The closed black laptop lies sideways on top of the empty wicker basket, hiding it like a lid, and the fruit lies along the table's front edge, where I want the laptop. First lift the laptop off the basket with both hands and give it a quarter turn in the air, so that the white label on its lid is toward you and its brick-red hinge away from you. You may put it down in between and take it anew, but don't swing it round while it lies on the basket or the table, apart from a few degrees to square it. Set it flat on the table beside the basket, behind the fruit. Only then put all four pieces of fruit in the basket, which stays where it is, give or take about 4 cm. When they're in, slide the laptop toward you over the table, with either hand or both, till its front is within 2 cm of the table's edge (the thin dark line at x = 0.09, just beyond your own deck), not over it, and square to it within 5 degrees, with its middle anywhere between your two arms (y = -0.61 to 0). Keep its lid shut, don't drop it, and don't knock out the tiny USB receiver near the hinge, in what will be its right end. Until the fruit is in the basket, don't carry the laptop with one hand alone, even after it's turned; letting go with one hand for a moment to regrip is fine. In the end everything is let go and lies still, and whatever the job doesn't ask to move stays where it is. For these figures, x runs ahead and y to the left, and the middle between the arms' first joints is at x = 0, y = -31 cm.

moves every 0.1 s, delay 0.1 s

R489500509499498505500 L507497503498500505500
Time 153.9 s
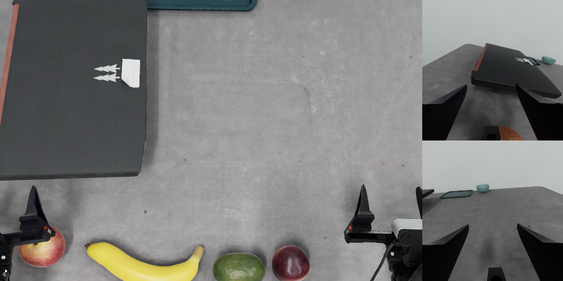C565 R575684318500523597600505499088 L422686316497523597598480507088

R477500519498495509500 L514493505496500510500
R473496525500495512500 L515486507496499514500
R474490526502496514500 L513478508498497514500
R473488526502497514500 L513480508497498514500
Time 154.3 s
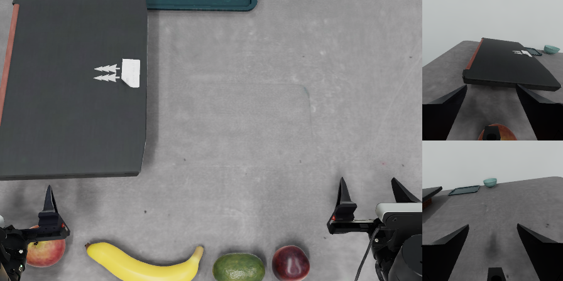C565 R565687325488530595598517507088 L429686318496532594600495506088

R472488527501496514500 L512482508497498514500
R473490527500496514500 L512483509497499513500
R472492527499496514500 L513484509496500513500
R470493526498495514500 L513485508496500513500
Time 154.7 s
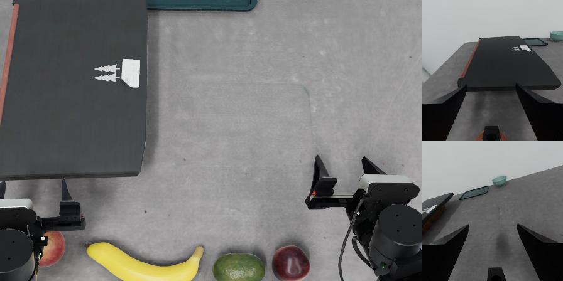C565 R554685334478530593594533511088 L434683321490538592599512505088

R470494525497495514500 L512488507495501513500
R470495525496495513500 L510490506495501513500
R470497525495495513500 L510490507494501513500
R470498525495495512500 L509491507494502514500
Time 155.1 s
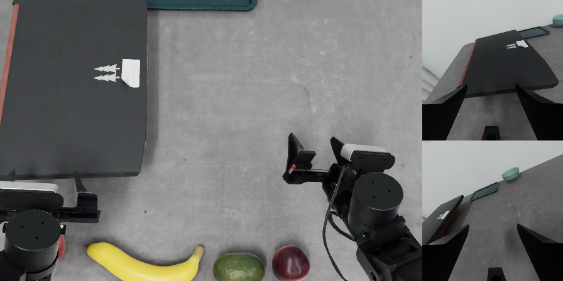C565 R543684343468532589587548515088 L439680323486544589596528501088

R470499524494495512500 L508491506494502513500
R470499524494495512500 L505493505494503513500
R470500524493495511500 L504493506494503513500
R470501524492495511500 L503494506493503513500
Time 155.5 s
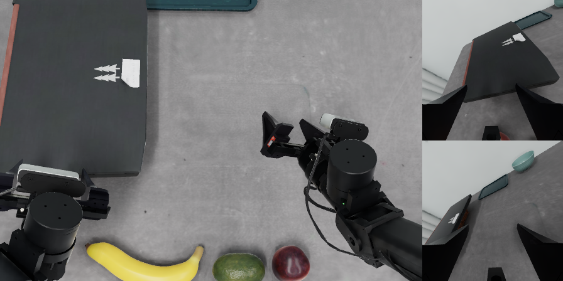C565 R532684351458534584579559516088 L441679324482549585591541495088

R471502524492495510500 L502494506493503513500
R471503523491495510500 L501496505493504513500
R471504522491495509500 L500496505493504513500
R470504523490495509500 L500496506493505512500
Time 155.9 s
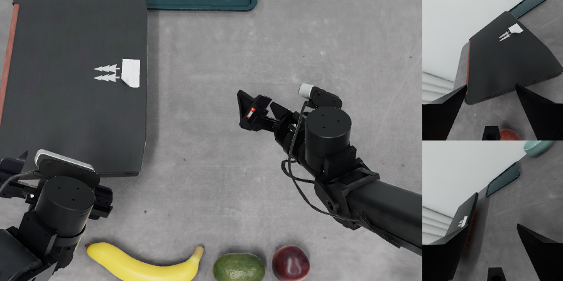C565 R520683361447535577569571514088 L441679326477556580582555485088

R470505523489496509500 L500496506493505512500
R471505523489496508500 L501498506493506511500
R471506522489496508500 L501498505493506511500
R471507522489495508500 L501498505492507511500
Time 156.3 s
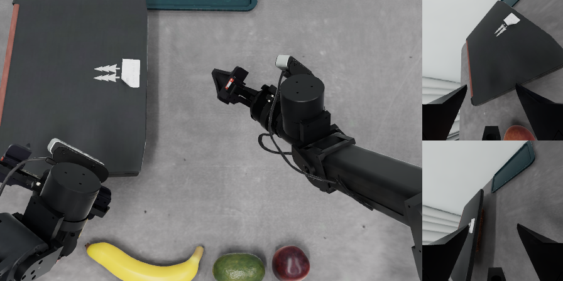C565 R509683369440538571561579510088 L440680327474559576573563476088

R471507522489495507500 L502498505492507511500
R471507522488496507500 L501499505492507511500
R471507522488496506500 L501500505492507511500
R471508522487496506500 L500500505492507510500
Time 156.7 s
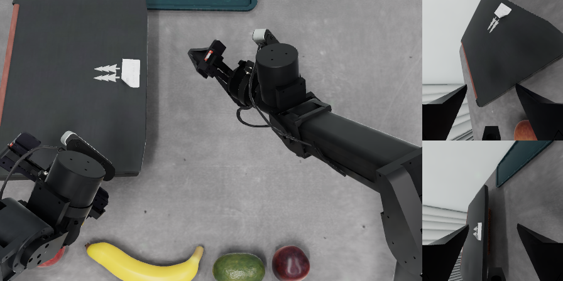C565 R496683379432540561552586502088 L440680328471564571560570461088

R472509522487496505500 L501500505492508510500
R472509522487496505500 L500500505492508510500
R471510522487496505500 L500501505492508510500
R474511520487497504500 L500502504493508509500
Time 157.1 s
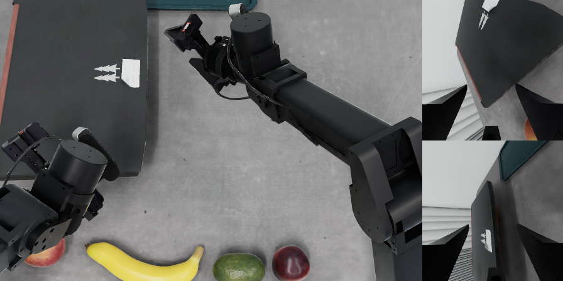C565 R486683387426542553546588494088 L439682329469567567549572450088

R478511516488497503500 L500501504494507507500
R482511512490498502500 L500500504495506505500
R490511507493499501500 L501499504497504503500
R492511506494499500500 L502499503497504503500
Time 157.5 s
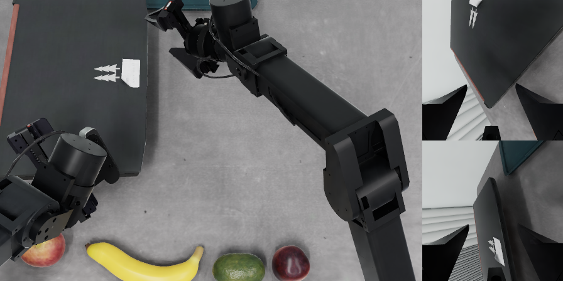C565 R478683393423544546542589485088 L438683330468570564538571441088

R492510507495499500500 L502499503497503502500
R492510507495499500500 L501498503498503502500
R493511505495499500500 L501498503498503502500
R493511504495499500500 L502498503499502502500
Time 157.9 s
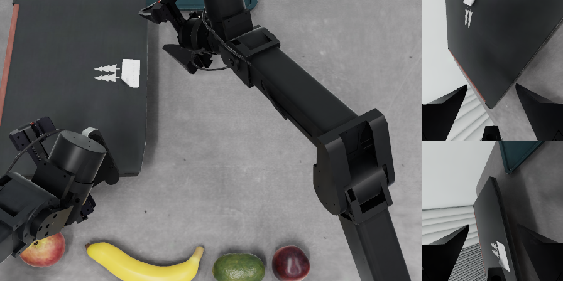C565 R475683395422545543542589482088 L437684330468571562534570438088

R493510504496499500500 L502499503499502501500
R494511505496499500500 L502498503499502501500
R494511505496499500500 L502498503498502501500
R497512503496500499500 L502498503
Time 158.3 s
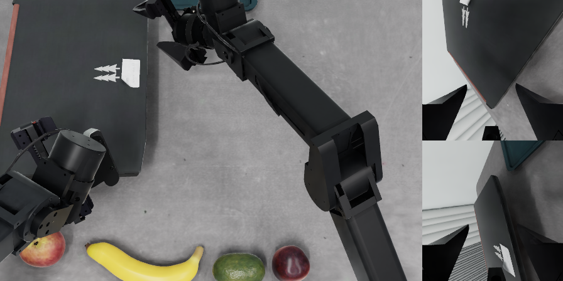C565 R472683397420545540541589480088 L437685330467572561531570435088

R499512500497500499500 L502498502
R500510500 L502497502
R500509501 L502497502
R500509501 L502498502
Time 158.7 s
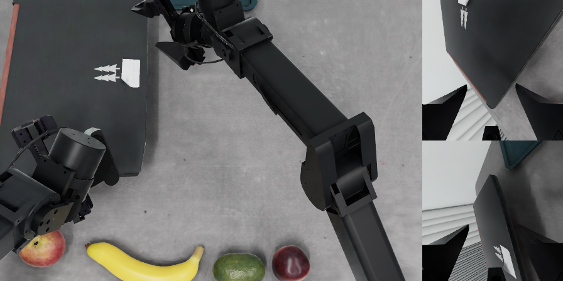C565 R472684397421546539541589478088 L437684331468572561530569434088

R500509501
R500508500
R500504500
hold
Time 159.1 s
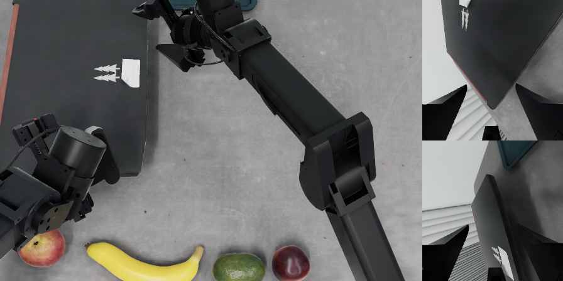C565 R472685397421547539541588478088 L437684331468572561530569434088

hold
R499507501502501504500 L500513501501500501500
R497513502504501507500 L499527502
R494511504505501509493 L496529508506500503500
R491501506507500509493 L494522514510500503500
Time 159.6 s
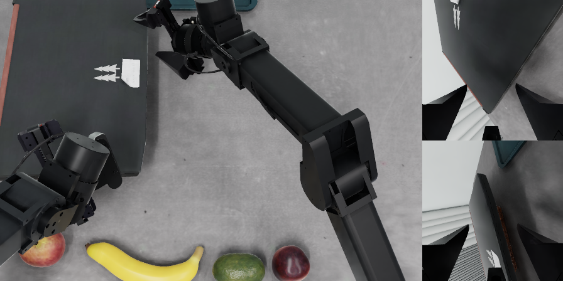C565 R471691397419544540538590478087 L437691331467572561529569434088

R493497505505500506495 L496509513510499502500
R492502505503500504495 L496503512513499504493
R489503506503500504500 L495503512517499507493
R488503506503500505493 L496502510519500509489
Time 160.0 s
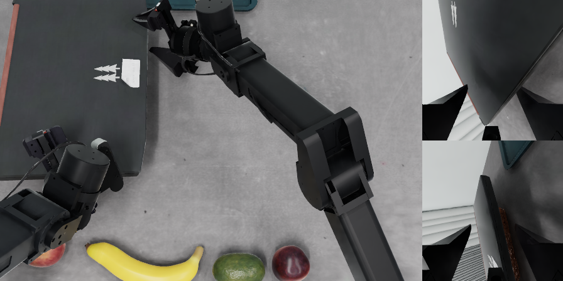C565 R469692400417535543530594483078 L435697335463560571524580445082

R489502505502500504495 L498497507519500508493
R492499505502500503500 L499495505516499505500
R493498504502500502491 L499495504514499505490
R494499504502500502492 L499495503514499505490
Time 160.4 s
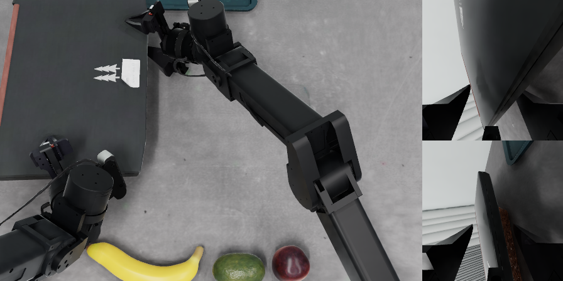C565 R465694401415531543527595484070 L434697337459543581516590460072

R493500504502500502495 L498496501514499505494
R495499503 L498495501511499503500
R496499502501501501484 L499494501509499502483
R496498503501501501484 L499495500508499502483
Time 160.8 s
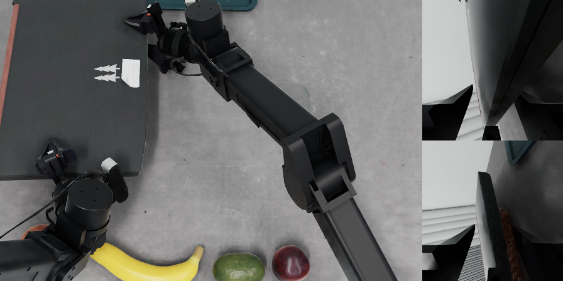C565 R463694402414529543525596485060 L434696338457530585511595472059

R498499503501501501471 L498497499505499502471
R499500501500501500479 L498497499503499501480
R501500501500501500469 L498498498501499500470
R500498501501501500476 L498500498500499500476
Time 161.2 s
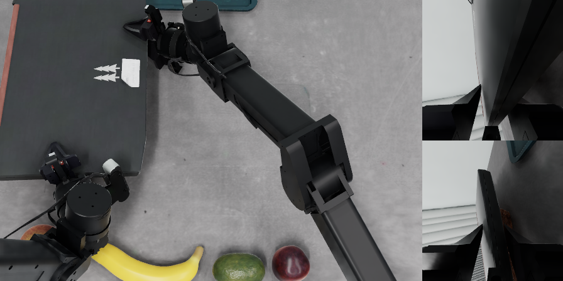C565 R462694402414528543525596486036 L434695339457526586509597476035

R500499501500501500476 L498501498500499500477
R501499502500501500477 L498501498500499500477
R501499502 L498501498
L499501498
L499501498
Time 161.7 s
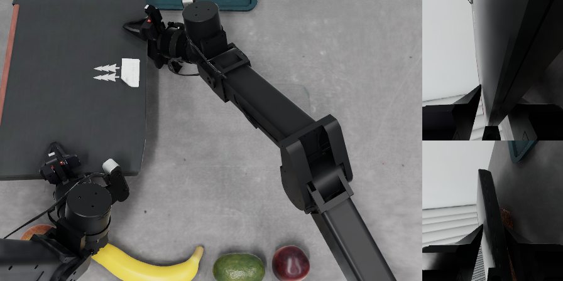C565 R462694402414528543524596486036 L434695339456526586510597476035

L498501498
L498501498
L499501498
R501494501502501505490 L499498498504499502490
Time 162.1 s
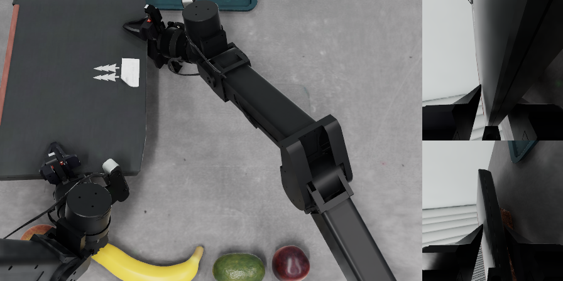C565 R462694402414528543525596486036 L434695338456526586510597476035

R500489501505501509490 L498496498507499503490
R500483501506501512490 L498492498510499504490
R500478501506500512479 L498490499510499505479
R500472501506500512480 L498486499510499504481
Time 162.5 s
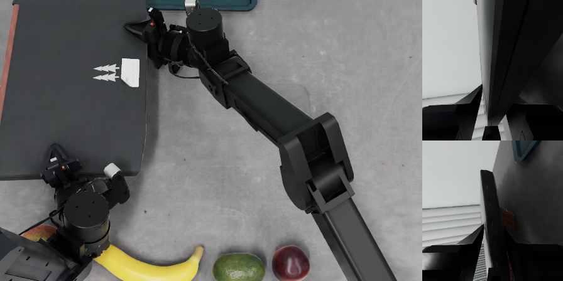C565 R462694402412518545516598490031 L434695338456516588506599485030

R500465501507500512481 L498482500510499505482
R500456501508500512482 L499473500510499504483
R500447502509500511490 L500465501510499503483
R500436503510500510490 L500457501510499501490
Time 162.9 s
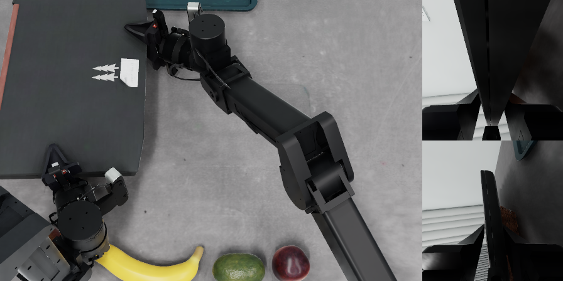C565 R462693402412514545509599487030 L434691338456509589498599489028

R500426502511500508490 L500452501511499500490
R500418502513499507490 L500449500511498499490
R501422502515499508490 L500459501510498498490
R502427503517500509490 L500469502510498496490
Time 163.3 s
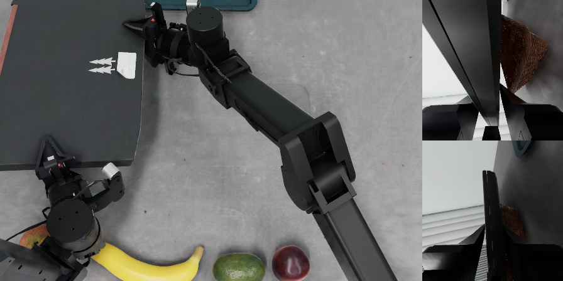C565 R461690401412518544511598481029 L434683337456506589495599491029

R503418504518500510490 L501464502510499496490
R503418505519500510490 L501464502511499496490
R503420505519500510490 L501468503511499496490
R504423505520500510490 L502473503510499496490
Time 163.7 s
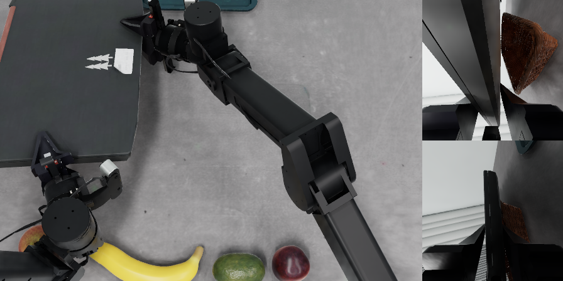C565 R461688401412520543512597480028 L433679337455505589494599491030

R505425505520500510490 L502474503510499496490
R505426505519500510490 L502474503510499496490
R504426505519500510490 L502474503510499496490
R504430503519500510490 L501477502509499495490
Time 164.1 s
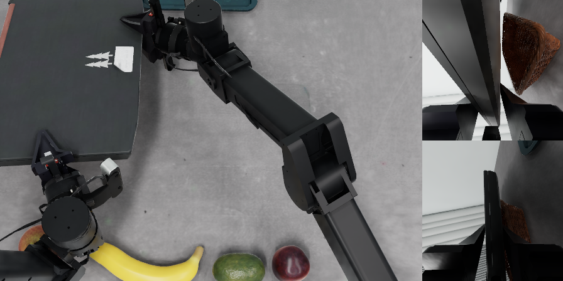C565 R461685402412518544511598482028 L434677338455503589493599493030

R503438502517500509490 L500483501508499495490
R503448501514501507490 L500489500506500495490
R503459501510501506490 L500493500504500497490
R503467501507501505490 L500497500502500498490
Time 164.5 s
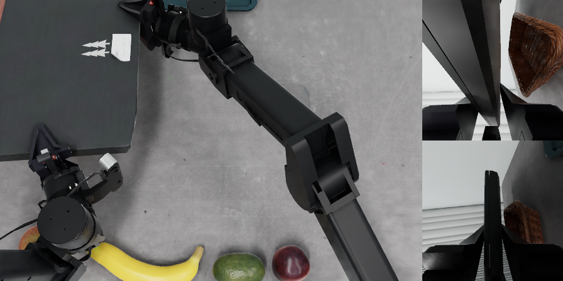C565 R461677402411510544506599491027 L434673338454499589495600498030

R503471501506501504490 L500498500502500497490
R503473501506501504490
R502474500505501503490
R502476500504501503490
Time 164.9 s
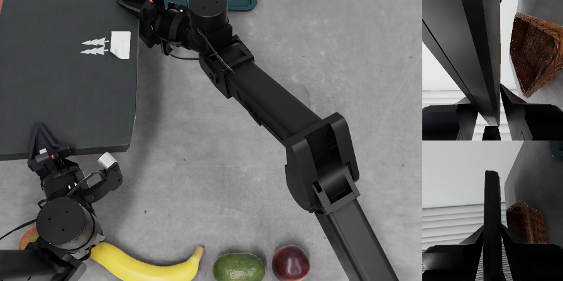C565 R461675402411508544505600493028 L434673338454499589496600500030

R503479500503501502490
R503479500503501502490
R502480500503501502490
R502480500503501502490
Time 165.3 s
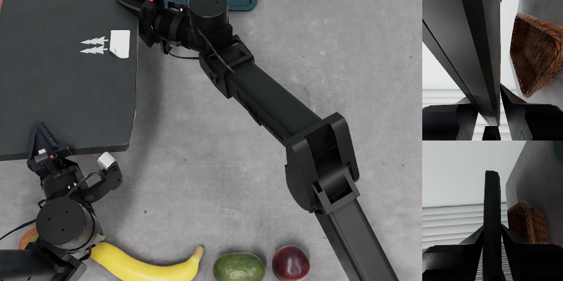C565 R461675402411507544504600494028 L434673338454499589497600500030

R503481500503501502490
R503481500503501501490
R511482496502504501490 L502501500500504501490
R520483493502507501490 L505501499499507501490
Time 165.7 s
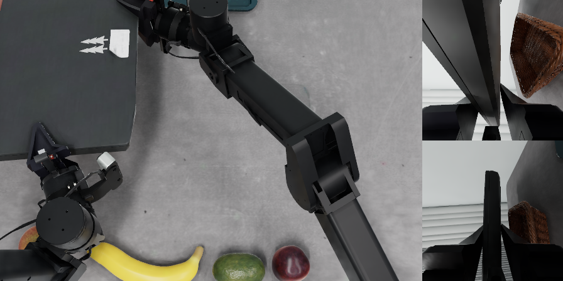C565 R461675402411506545503600494028 L434673338454499589498600500030

R528480489503510500490 L507499499499509501490
R531477488504511500490 L508497499500510500490
R535476486504512500490 L509497500501511500490
R535480484504512500490 L508498500500512501490
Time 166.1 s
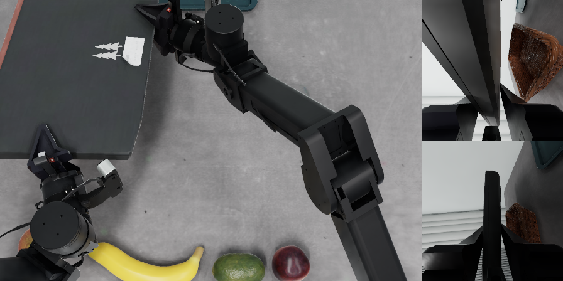C565 R471675398416507555504600493028 L437673338464500593499600500030

R534486483503512501490 L509500500499512502490
R533493482502512501490 L509503500498512503490
R531501482501511501490 L509506501497512503490
R529511483500511501490 L508509501496512505490
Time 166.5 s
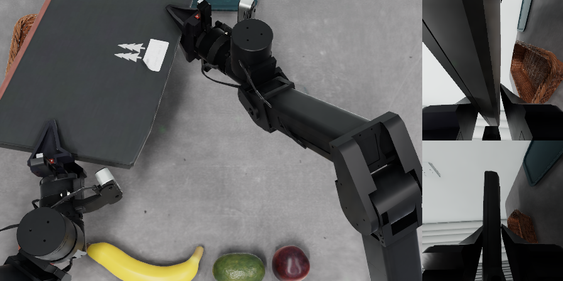C565 R488666391430506571504600496029 L442669339484496599504600505030

R525522484499510501490 L507512502495511507490
R522538486497509500490 L504516503494509509490
R517558489494508499482 L501518504493507509490
R503576500490504498481 L494521503492501510490
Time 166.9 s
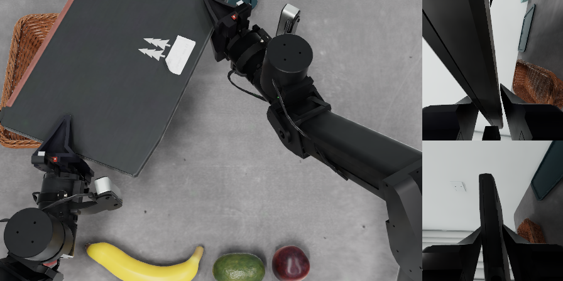C565 R502652383442497581500600504032 L449666339503492600506600508030

R491578508489499497481 L490524502491496509490
R485573512490497497481 L487521502492493509490
R483570512491496497490 L486520502493493509490
R484570512491496497490 L487520502493493509490
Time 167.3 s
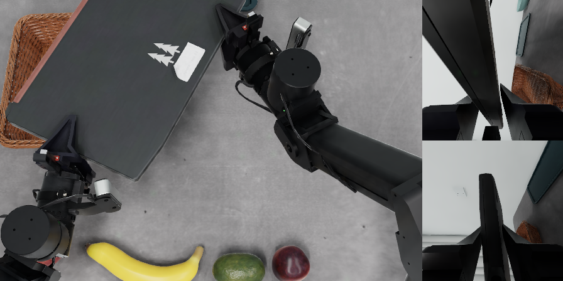C565 R505654381445497584500600503032 L450667340508494599506600506030

R484570512491496497490 L487520502493493509490
R497568503491501496490 L492518503494498508490
R511563494492507496490 L499515505495504507490
R523555488493511496490 L507509506497509505490
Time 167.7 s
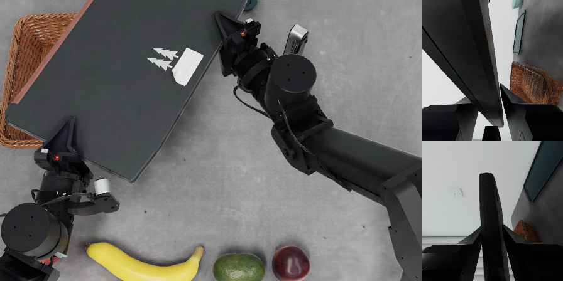C565 R506660380447500585500600500032 L449670340508498600502600501030

R527544487495513497490 L514503507499513503490
R529537487497515498490 L516498508501514502490
R529536487497515498490 L517498509501514502490
R528537486497516498490 L517499509501514502490
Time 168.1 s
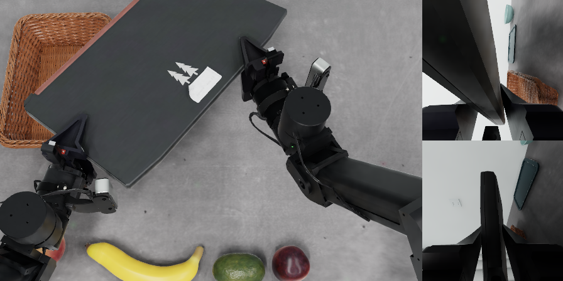C565 R517664372460503592501600497031 L453673343523502597500600498031

R529537486497516498490 L518499510501515502490
R529536485497517497490 L519498510501515501490
R529535484496518497490 L521497511501515501490
R530534484496518497490 L522496512501516501490
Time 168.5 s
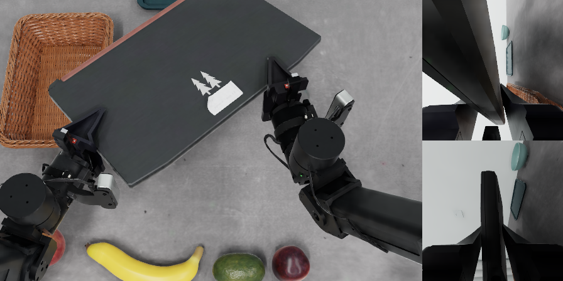C565 R529665362479503598500600497032 L461674347543504590498600496031

R530535483495519497490 L524497513501516501490
R530536482494520497490 L525498513500517501490
R530539481493520497490 L526500513500517501490
R530541480492520497490 L528502513499517501490
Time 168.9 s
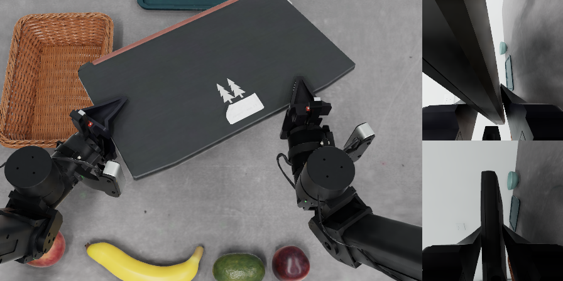C565 R540666354499503600499600497032 L470674353560506580496600496031

R530544480491521497490 L529506513499517501490
R529546479490521497490 L530509514499518502490
R528548478490521497490 L532512514499518502490
R528548478490521498490 L533513514499518502490
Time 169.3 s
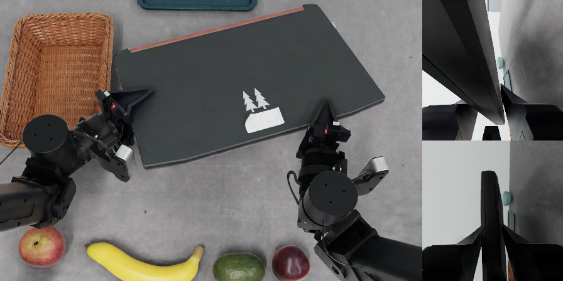C565 R549669346517505598498600496032 L480677358574508567494600494031

R526547478490521498490 L533513513500517503490
R525547478490520497490 L533513513500517503490
R523548478489519496490 L532513512501517503490
R520547479488518495490 L530514510502515504490
